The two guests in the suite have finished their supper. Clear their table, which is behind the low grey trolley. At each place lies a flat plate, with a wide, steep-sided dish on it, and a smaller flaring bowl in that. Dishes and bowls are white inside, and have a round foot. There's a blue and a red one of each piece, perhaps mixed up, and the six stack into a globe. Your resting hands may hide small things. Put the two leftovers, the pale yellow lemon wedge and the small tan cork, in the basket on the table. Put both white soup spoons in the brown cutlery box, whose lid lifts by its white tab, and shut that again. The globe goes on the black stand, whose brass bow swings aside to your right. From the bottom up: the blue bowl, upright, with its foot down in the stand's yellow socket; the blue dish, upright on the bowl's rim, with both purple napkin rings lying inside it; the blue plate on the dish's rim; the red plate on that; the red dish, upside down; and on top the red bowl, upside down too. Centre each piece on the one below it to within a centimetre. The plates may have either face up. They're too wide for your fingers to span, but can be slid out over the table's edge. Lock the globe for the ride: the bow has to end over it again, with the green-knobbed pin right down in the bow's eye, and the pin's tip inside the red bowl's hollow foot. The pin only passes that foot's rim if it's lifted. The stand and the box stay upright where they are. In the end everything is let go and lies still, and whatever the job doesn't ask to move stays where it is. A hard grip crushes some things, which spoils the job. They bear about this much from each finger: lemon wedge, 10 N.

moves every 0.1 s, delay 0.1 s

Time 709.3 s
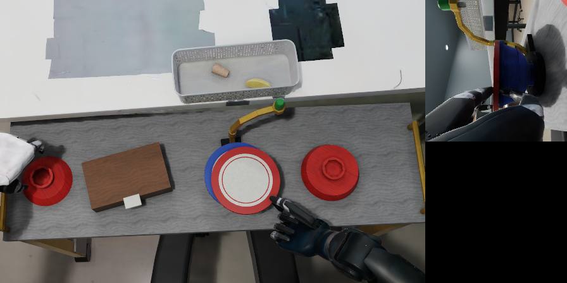C574 R527761297426498567499600502008e604722231 L409755309497600493547508588067e387705225

R503500497499500500510
R504501496499500499518
R504501496499500499515
R506501495500500500512e508494500
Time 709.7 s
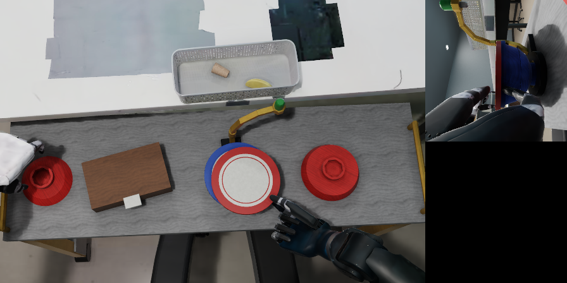C574 R528760297425498567499600502023e605721231 L409755309497600493547508588067e387705225

R508502493500500500507e509493498
R511503492499500499505
R511501492
R508502492
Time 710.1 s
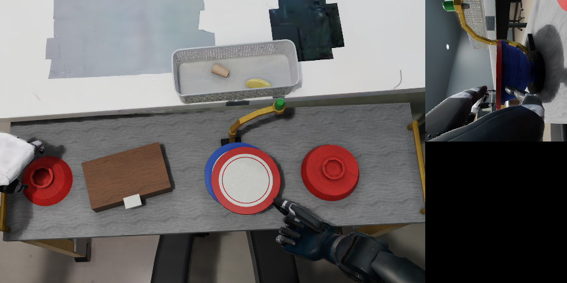C574 R531761295425498566499600502026e608719230 L409755309497600493547508588067e387705225

R506502494
R503502497
R502501498
hold
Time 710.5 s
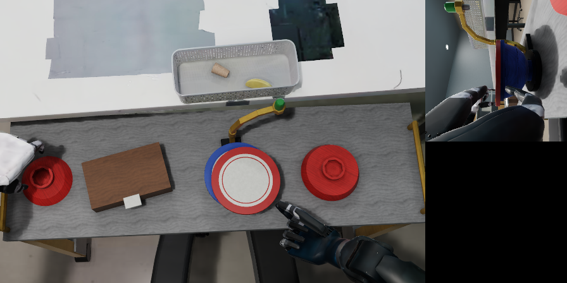C574 R532761293425498567499600502026e609718229 L409755309497600493547508588067e387705225

R501501499
R501501499
hold
R500501500500500499496
R499501500
R496500501500500500485
R495500501500500500486
R494500502500500500489
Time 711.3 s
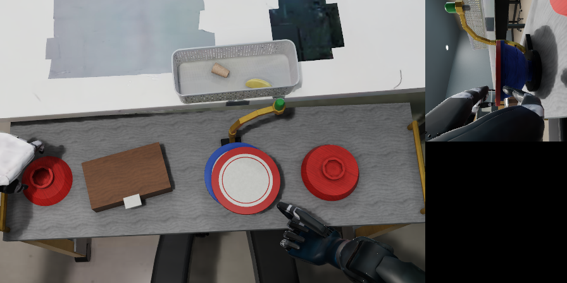C574 R532761294426498567499600502013e609719229 L409755309497600493547508588067e387705225

R494500502500500499495
R492500504500500499495
R491500506
R490500508
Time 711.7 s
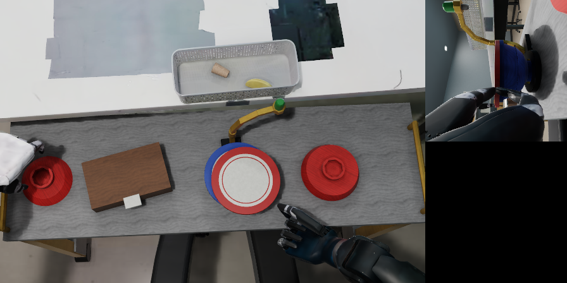C574 R529761295426498567499600502000e607720230 L409755309497600493547508588067e387705225

R490500509
R491500508
R491499508
R493500506
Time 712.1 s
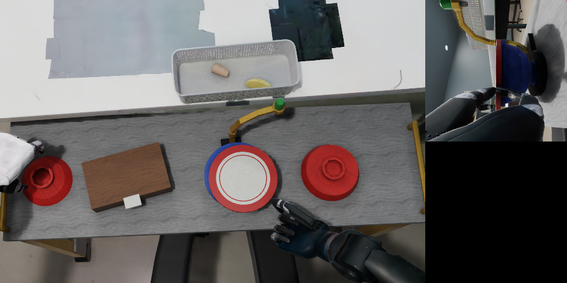C574 R527761297426498567500600502000e605721232 L409755309497600493547508588067e387705225

R495500504
R497501501
R498501500
hold
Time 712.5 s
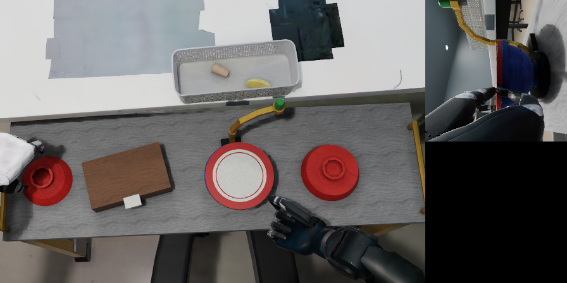C574 R526761298426498567500600502000e604721233 L409755309497600493547508588067e387705225

hold
R500501499
R501500499
R505499495501500500500
R509497492
R511494495509499497500
R513493498516498495500
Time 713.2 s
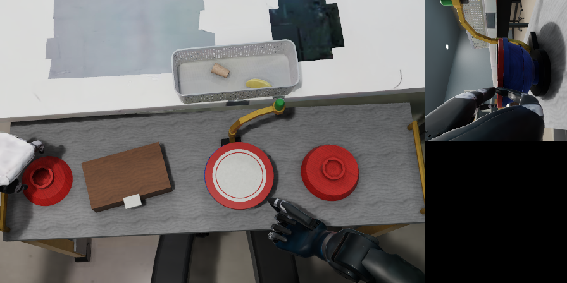C574 R527759297425495566501600508000e605721232 L409755309497600493547508588067e387705225

R513491500521497492514
R514490501525496490505
R514489503527494489505
R515491503527493487506
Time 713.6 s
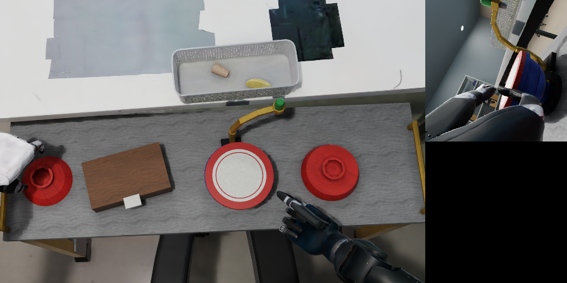C574 R531753299420481557510589544004e608719228 L409755309497600493547508588067e387705225

R517493505526493484512
R517493506525492483511
R517494507524490481517
R517495507524490479513e508492501
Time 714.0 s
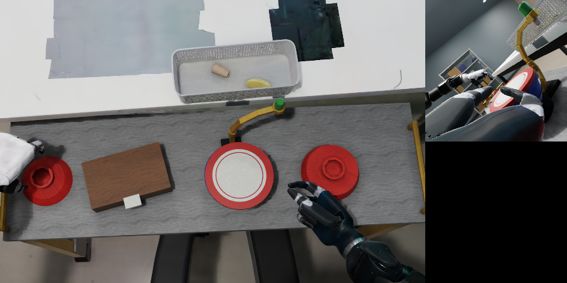C574 R537751301410483539520564574016e611717228 L409755309497600493547508588067e387705225

R518494509523489478518e508491503
R517496508521489478513
R518499509519488477517
R517498510518487476513
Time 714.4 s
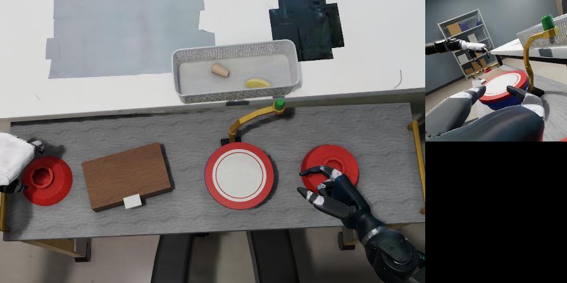C574 R542750304402502521521530593034e614712230 L409755309497600493547508588067e387705225

R517499511517487474518
R517500511517486473514e508485512
R516502511515486473517e507485512
R517506510512487473513
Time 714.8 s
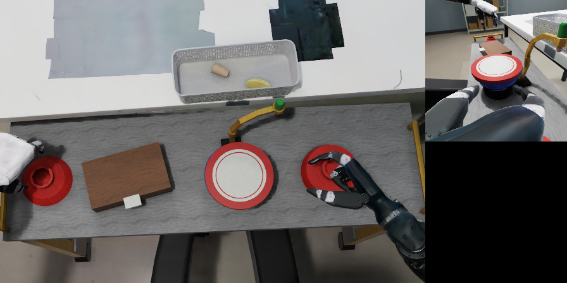C574 R548751307406533506507500600054e617706236 L409755309497600493547508588067e387705225

R516507509510486471512
R516507511510487470508
R515506512510487470506
R513507511509487470500
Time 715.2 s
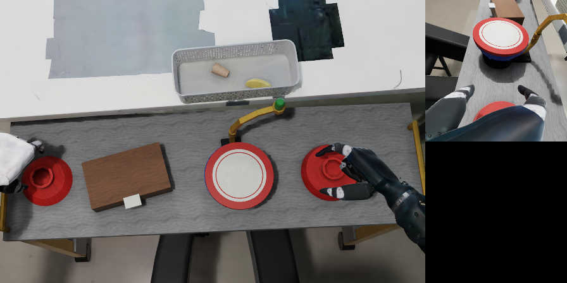C574 R554756310427568497485487598063e619699243 L409755309497600493547508588067e387705225

R511508511508488469500
R510508511507488469500
R509509510506490470500
R508509510505492471500e491496518
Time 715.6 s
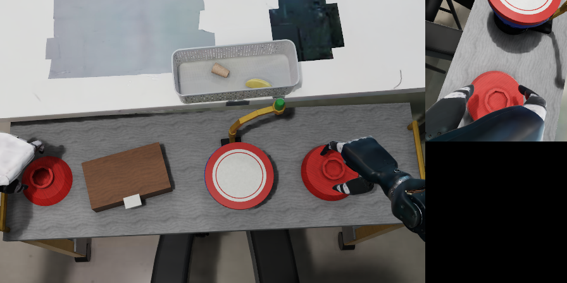C574 R561762313469595497462490592064e617694251 L409755309497600493547508588067e387705225

R505508509504494475500e489501516
R501509506502496479500
R500508504501498484500
R499505503501499489500
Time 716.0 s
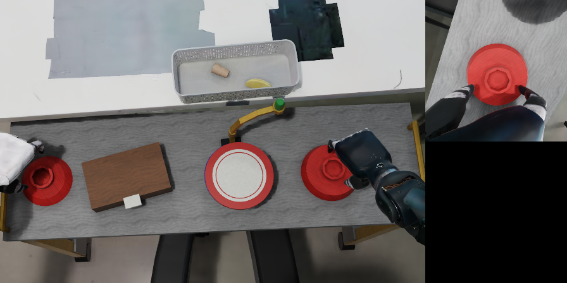C574 R563764316496600500454498589064e614695254 L409755309497600493547508588067e387705225

R498506499500501495500
R500510493498501497500
R500505497
R501502499e498508495
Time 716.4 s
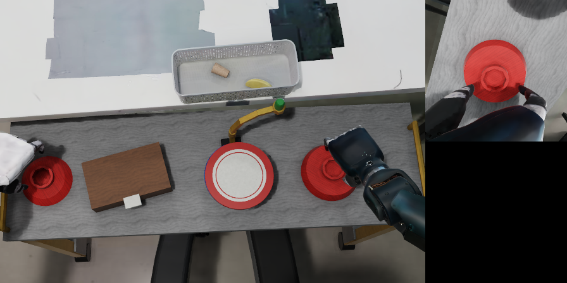C574 R562765316501600501454499589064e612700253 L409755309497600493547508588067e387705225

R502501499e499506495
R501502497
R501503497
hold
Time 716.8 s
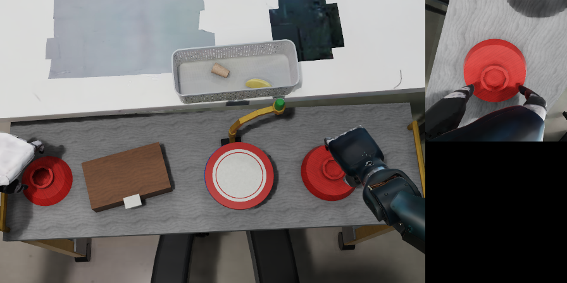C574 R562766316501600501455499589064e612701252 L409755309497600493547508588067e387705225

hold
R500501499
hold
R500506500
R500512500e492519490
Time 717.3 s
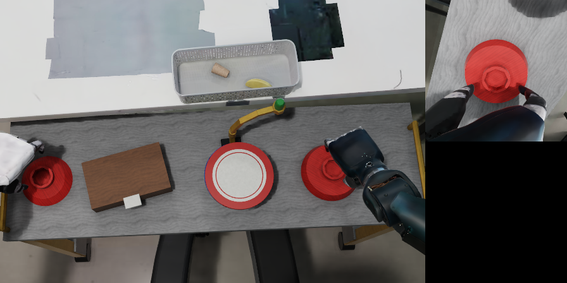C574 R562766316501600501455500589064e611703251 L409755309497600493547508588067e387705225

R499516500e490524487
R497522495
R497520493
R498513497
